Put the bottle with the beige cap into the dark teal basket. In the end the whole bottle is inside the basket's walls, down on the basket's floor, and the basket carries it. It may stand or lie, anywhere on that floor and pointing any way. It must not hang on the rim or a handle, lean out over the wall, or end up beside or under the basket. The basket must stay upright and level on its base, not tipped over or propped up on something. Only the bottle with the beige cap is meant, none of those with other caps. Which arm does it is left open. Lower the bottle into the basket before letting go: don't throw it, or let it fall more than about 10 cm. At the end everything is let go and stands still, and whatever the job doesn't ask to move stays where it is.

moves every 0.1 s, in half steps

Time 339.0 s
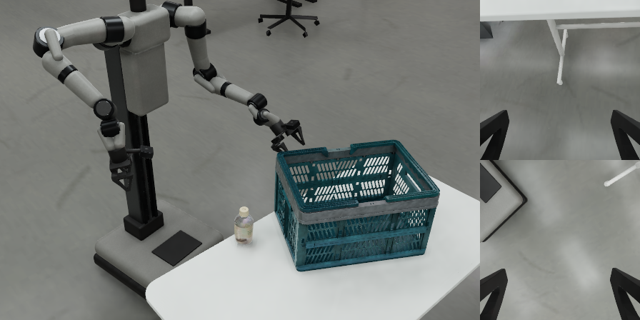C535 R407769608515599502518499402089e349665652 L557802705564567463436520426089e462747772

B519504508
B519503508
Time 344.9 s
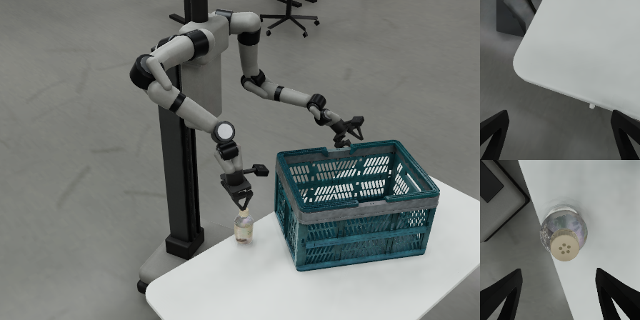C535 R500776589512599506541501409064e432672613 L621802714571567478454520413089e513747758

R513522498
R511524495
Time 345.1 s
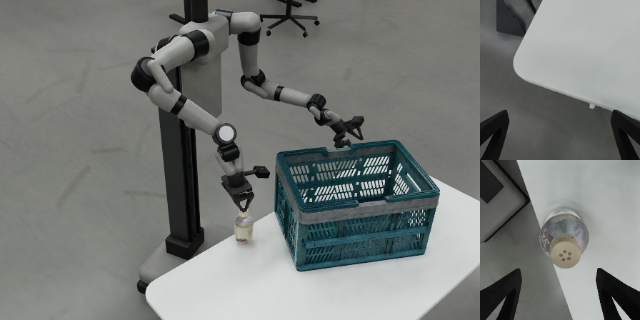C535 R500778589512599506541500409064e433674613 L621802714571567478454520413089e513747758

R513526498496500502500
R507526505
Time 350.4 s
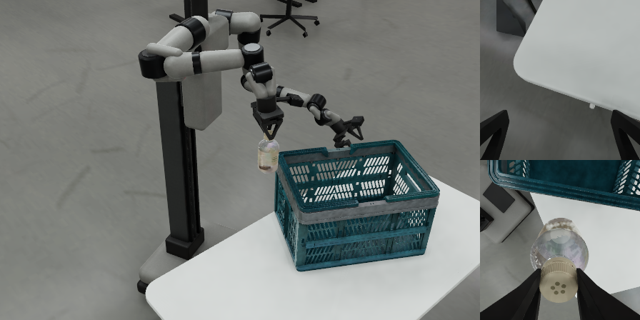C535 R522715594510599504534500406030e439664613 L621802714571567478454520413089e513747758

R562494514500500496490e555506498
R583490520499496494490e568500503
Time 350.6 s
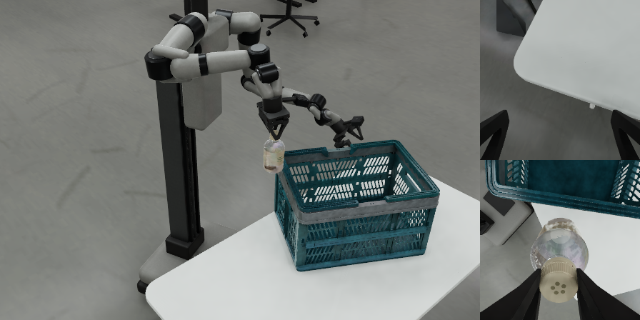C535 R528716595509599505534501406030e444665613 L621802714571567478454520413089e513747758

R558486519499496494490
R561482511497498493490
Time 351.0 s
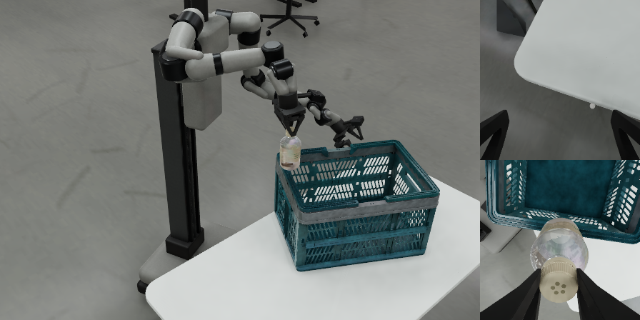C535 R540714597513599503535499406030e454665613 L621802714571567478454520413089e512747758

R552504524504496498490e545488511
R551510518501496497490e542488513
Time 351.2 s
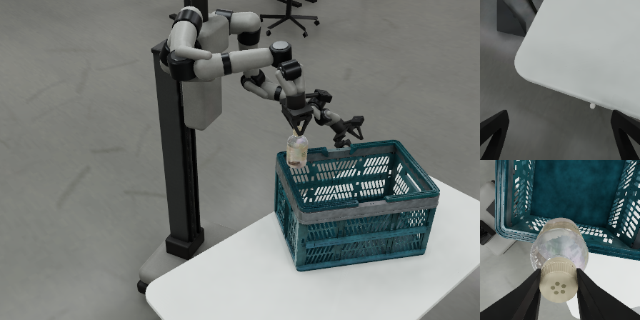C535 R544715600512599506536501407030e459666614 L621802714571567478454520413089e512747758

R562514508497498495490
R577522516497496493490
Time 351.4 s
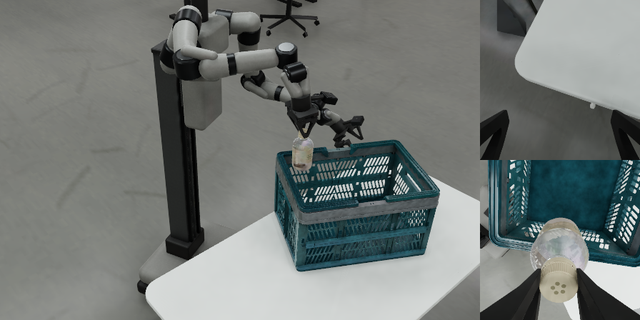C535 R550717600513599505535500406030e464666615 L621802714571567478454520413089e512747758

R552518520498494496490
R540530514
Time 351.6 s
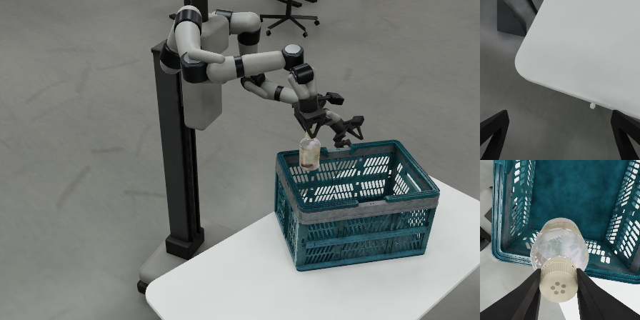C535 R555719602514599505537500407030e468668616 L621802715571567478455520413089e512747758

R539548503
R546562509e540534510
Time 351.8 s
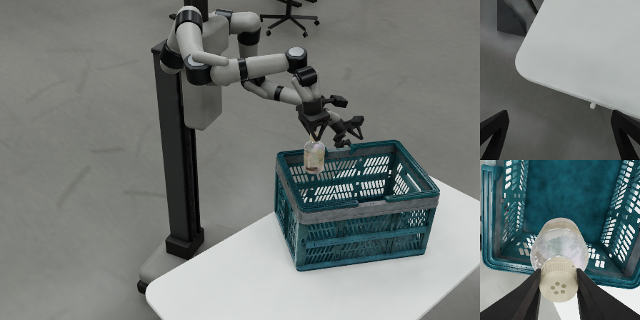C535 R558723601515599503536498407030e471671617 L621802715571567478455520413089e512747758

R532546516e526520508
R521548512
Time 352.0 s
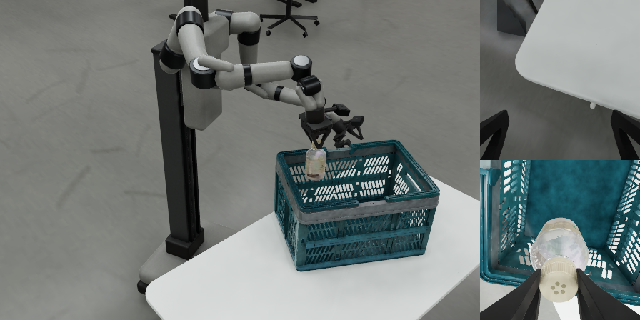C535 R560729603513599505537500407030e474674617 L621802715571567478455520413089e512747758

R523554507
R524570504
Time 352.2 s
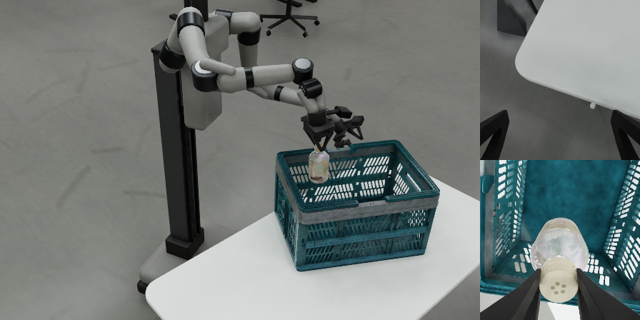C535 R562733603515599504537498407030e475677617 L621802715571567478455520413089e512747758

R515552508
R511552504501500502490
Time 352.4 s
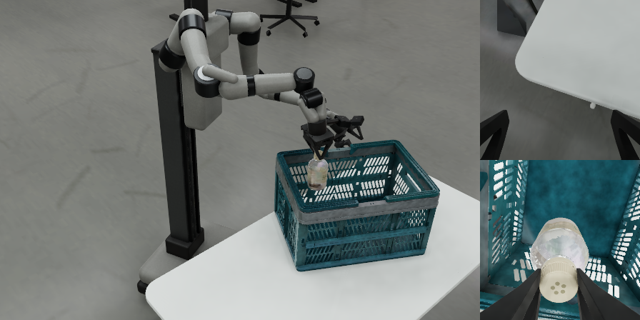C535 R562741604513599505537500407030e477681618 L621802715571567478455520413089e512747758

R513556500e517524507
R514570502498502501490
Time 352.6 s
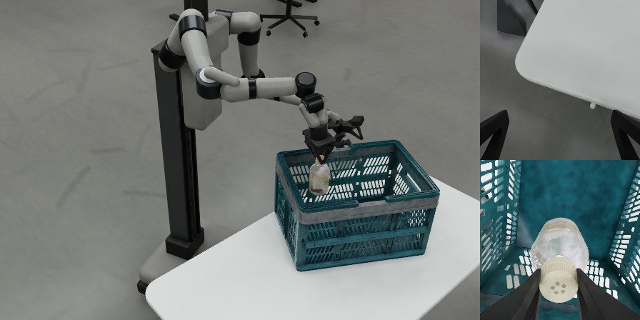C535 R564744603514599504536498407030e478682618 L621802715571567478455520413089e512747758

R506550508
R506552508
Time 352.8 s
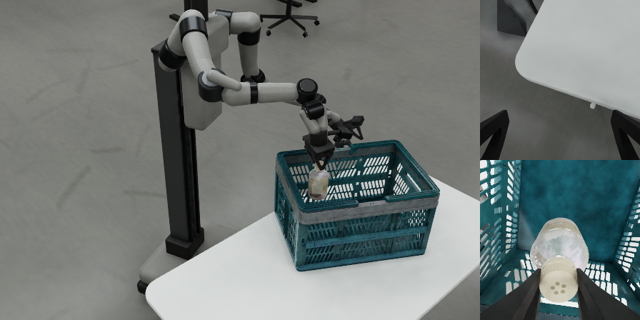C535 R564749604512599505535500406030e479685619 L621802715571567478455520413089e512747758

R504568503
R507576501498500501490
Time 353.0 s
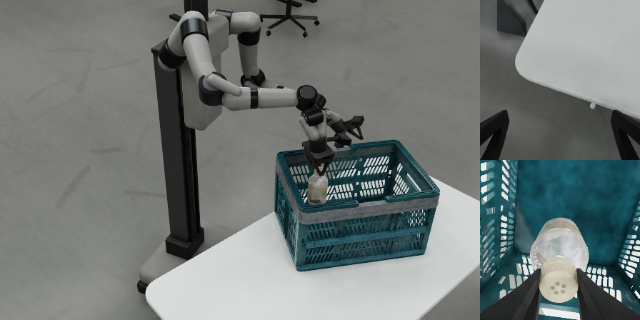C535 R564755604512599504536500407030e479688619 L621802715571567478455520413089e512747758

R506548504
R507548505
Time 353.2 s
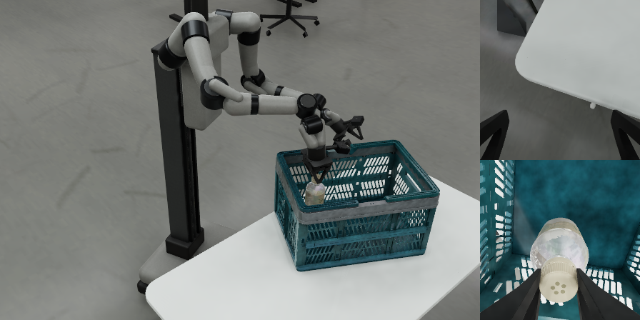C535 R563763604510599505535501406030e480692620 L621802715571567478455520413089e512747758

R510556502499500498490
R508568503
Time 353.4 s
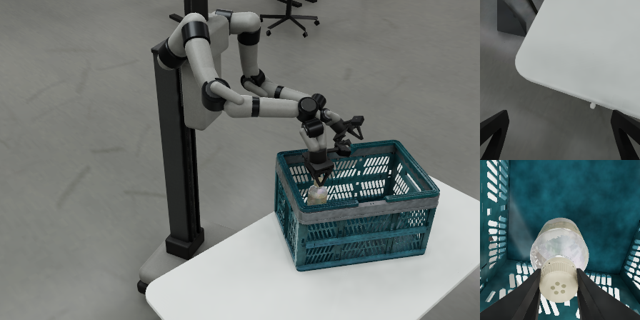C535 R564767603511599504535500406029e481695621 L621802715571567478455520413089e512747758

R503552505
R505544506
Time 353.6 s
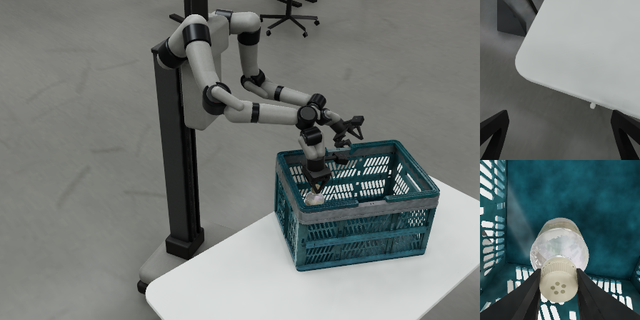C535 R562774604509599505535502406029e482698622 L621802715571567478455520413089e512747758

R510536502
R512530501
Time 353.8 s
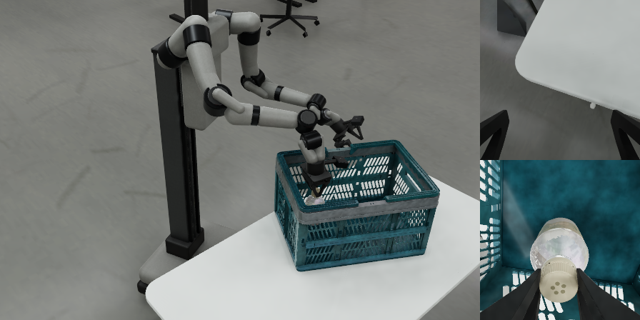C535 R563777604510599505535501406029e482700623 L621802715571567478455520413089e512747758

R506528504
R506524504
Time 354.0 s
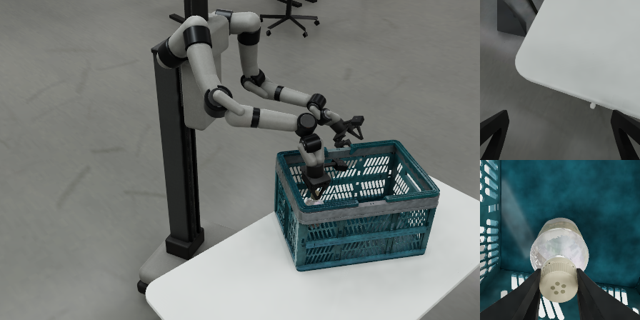C535 R563780604510599505535501406029e483702624 L621802715571567478455520413089e512747758

R510518502
R510514502
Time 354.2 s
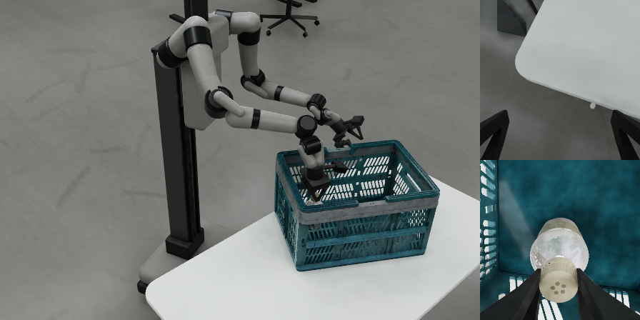C535 R563782604510599505535501406029e483702624 L621802715571567478455520413089e512747758

R508514503
R507516501
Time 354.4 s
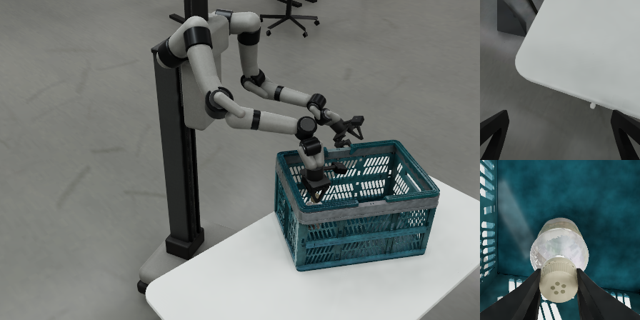C535 R563783604510599505535501406029e483703625 L621802715571567478455520413089e512747758

R507516501
R508510503
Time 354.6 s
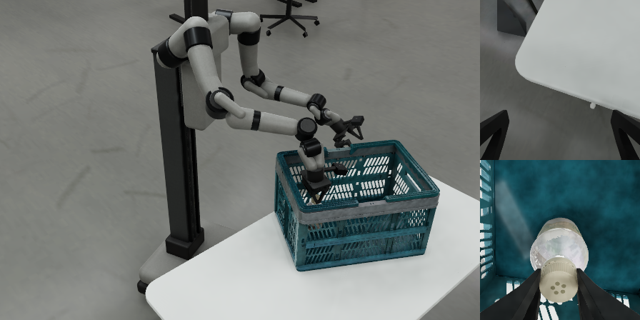C535 R563784604510599505535501406029e484703625 L621802715571567478455520413089e512747758

R506506504
R506504504
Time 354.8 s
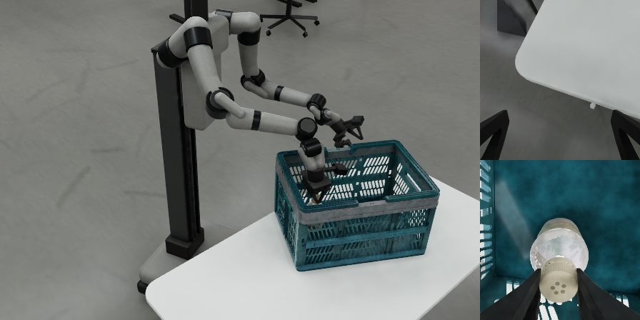C535 R564784604510599504535501406029e484703625 L621802715571567478455520413089e512747758

R505504502
R505504502
R506504504
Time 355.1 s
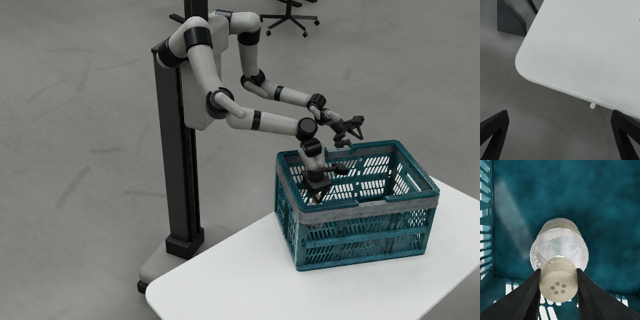C535 R564784604511599504535500406029e484703625 L621802715571567478455520413089e512747758

R505502502
hold
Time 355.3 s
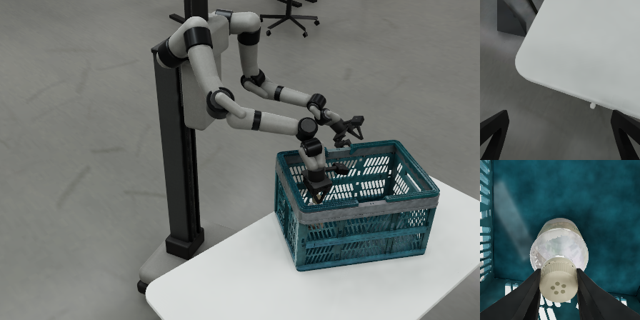C535 R564784604511599504535500406029e484704625 L621802715571567478455520413089e512747758

hold
hold
R501500502501500502536
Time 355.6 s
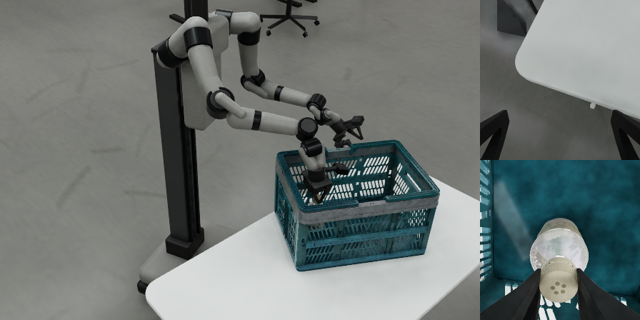C535 R565784604511599504535500406031e484704625 L621802715571567478455520413089e512747758

R500500500501502502536
R499502503501500502532
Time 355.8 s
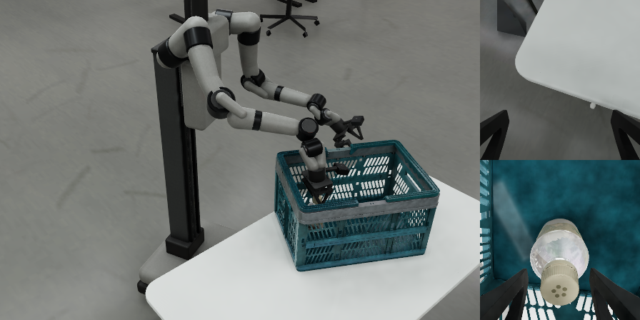C535 R565784604511599504535500406058e485704626 L621802715571567478455520413089e512747758

R498500501500500500511
R497500499
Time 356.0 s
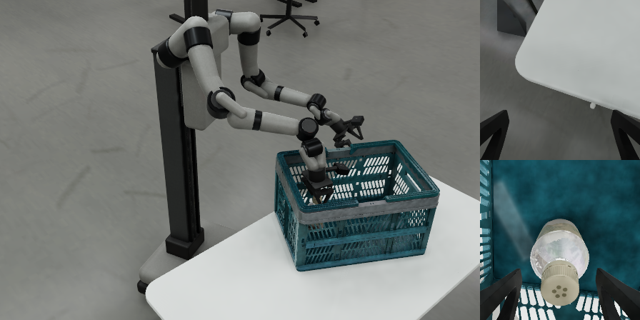C535 R565784604511599504535500406064e485704626 L621802715571567478455520413089e512747758

hold
R497500499
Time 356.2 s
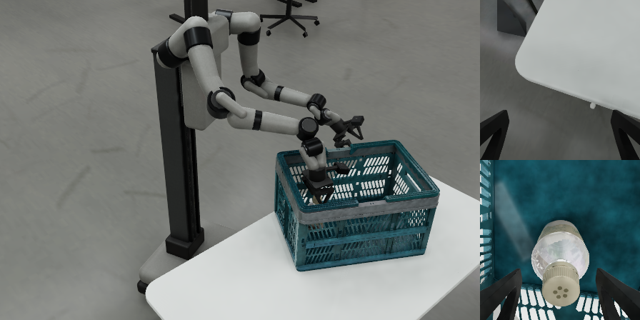C535 R565784604511599504535500406064e485704626 L621802715571567478455520413089e512747758

R497502499
R497476499
R497450499
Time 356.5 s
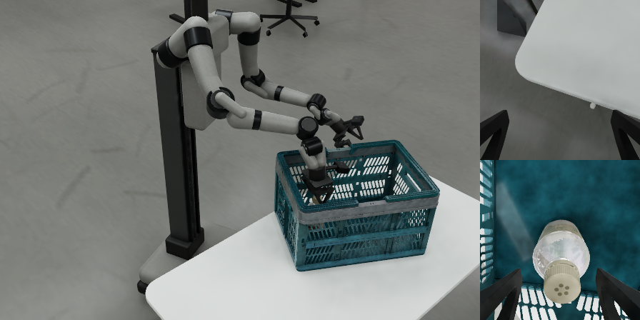C535 R565782605511599504535500406064e484703625 L621802715571567478455520413089e512747758

R495422498
R496400495
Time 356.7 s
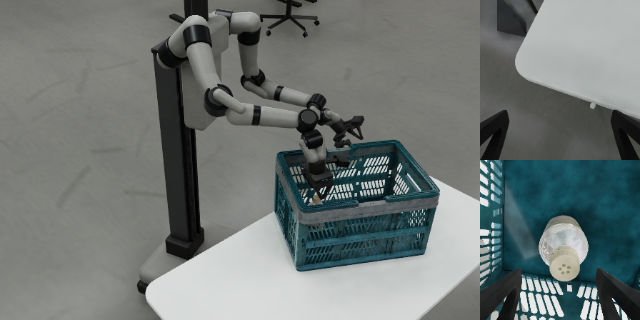C535 R564774605511599505535500406064e482699623 L621802715571567478455520413089e512747758

R494392496
R488394499
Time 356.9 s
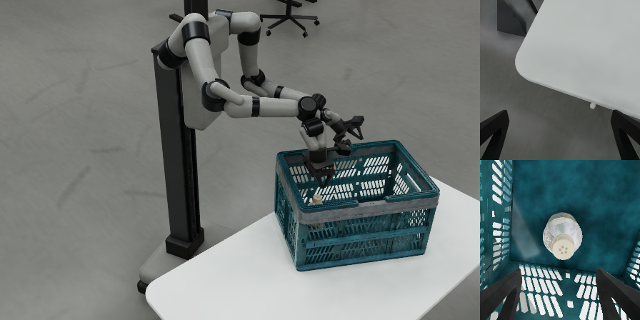C535 R564763605512599504535500406064e481693621 L621802715571567478455520413089e512747758

R481400502501502502526
R478400504501500502526
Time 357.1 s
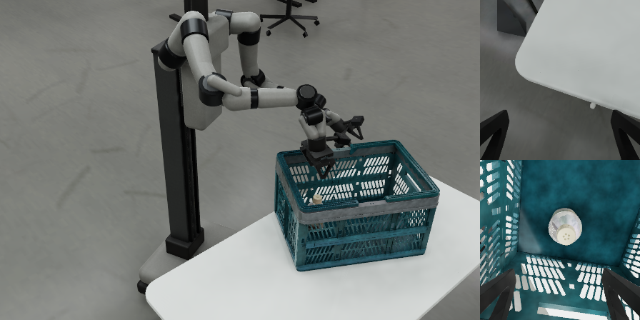C535 R562753606511599505535501406081e478687619 L621802715571567478455520413089e512747758

R468402507498500501515
R459406511
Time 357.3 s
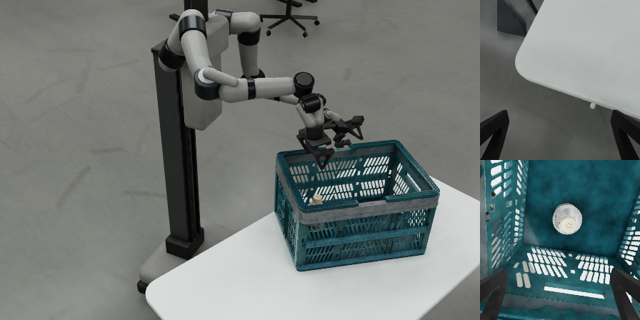C535 R560743607511599504536500407089e476681617 L621802715571567478455520413089e512747758

R469446506
R486484498
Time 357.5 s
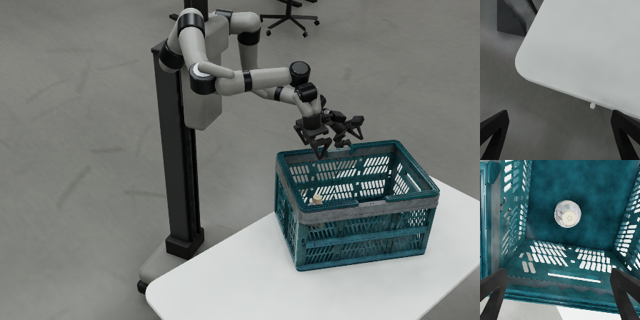C535 R558737607513599503536498407089e473677617 L621802715571567478455520413089e512747758

R494502501
R495508503
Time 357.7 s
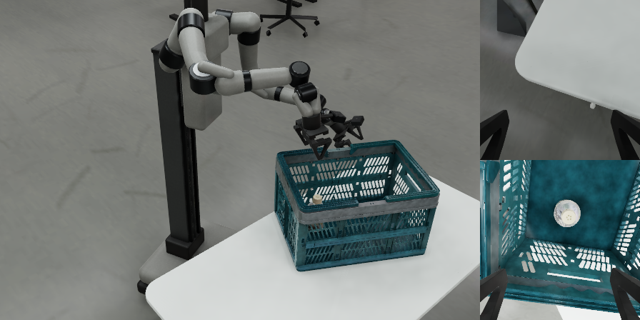C535 R558737607512599503536498407089e473677617 L621802715571567478455520413089e512747758

R494504501
R495504503
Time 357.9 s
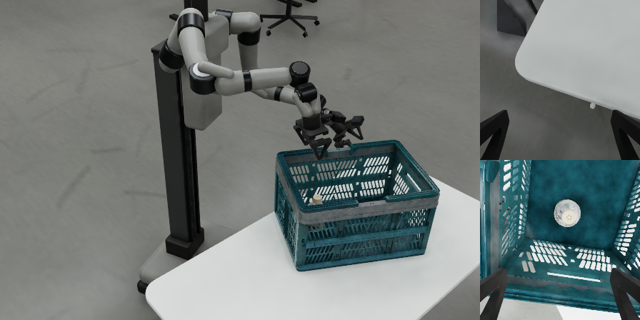C535 R558737607512599503536499407089e473677617 L621802715571567478455520413089e512747758

R496504502
hold
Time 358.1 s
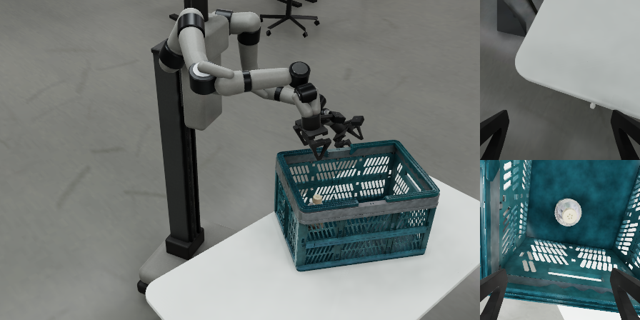C535 R557738607512599503535499406089e473677616 L621802715571567478455520413089e512747758

hold
hold
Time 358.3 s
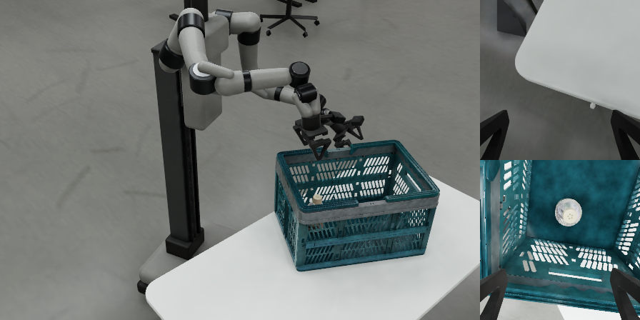C535 R557738607512599503535499406089e473677616 L621802715571567478455520413089e512747758

hold
hold
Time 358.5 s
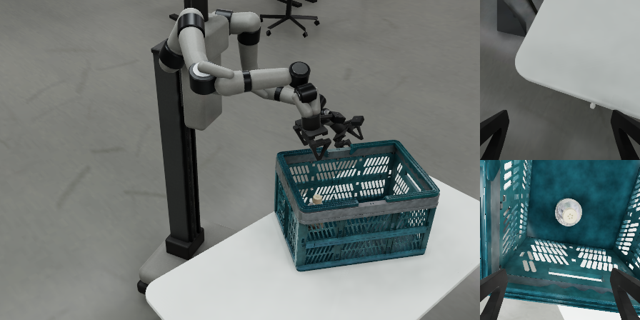C535 R557738607512599503535499406089e473677616 L621802715571567478455520413089e512747758

hold
hold
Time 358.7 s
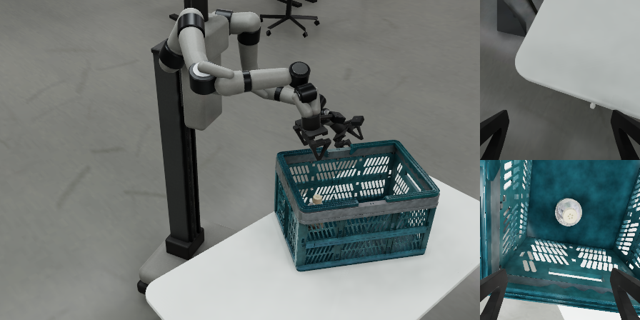C535 R557738607512599503535499406089e473677617 L621802715571567478455520413089e512747758

hold
hold
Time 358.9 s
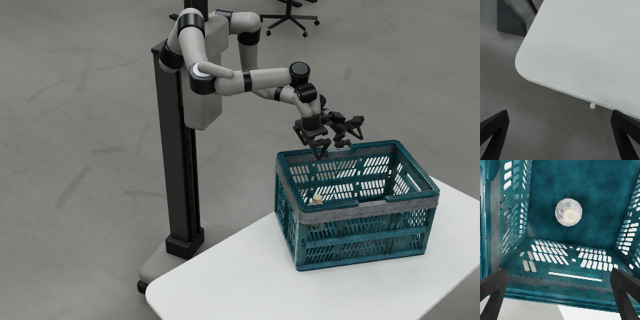C535 R557738607512599503535499406089e473677617 L621802715571567478455520413089e512747758

hold
hold
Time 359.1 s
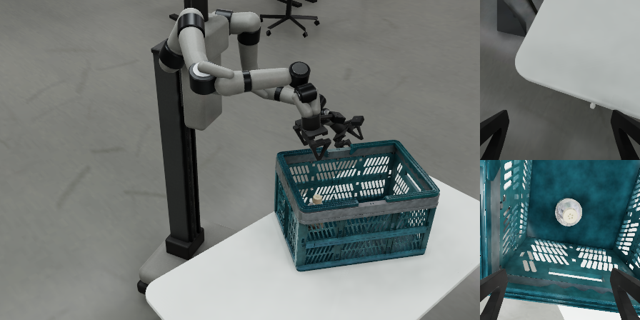C535 R557738607512599503535499406089e473677617 L621802715571567478455520413089e512747758

done
